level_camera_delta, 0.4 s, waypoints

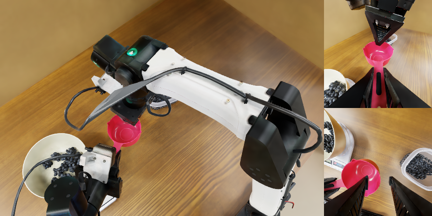R -81 589 265, -20 98 3, 50 7 86, 40. L -119 599 160, 26 41 87, 96 0 -28, 19. Camera 745, 0 90 43, 100 0 0

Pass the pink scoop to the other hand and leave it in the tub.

R502512499499502496500 L500500500500501499481
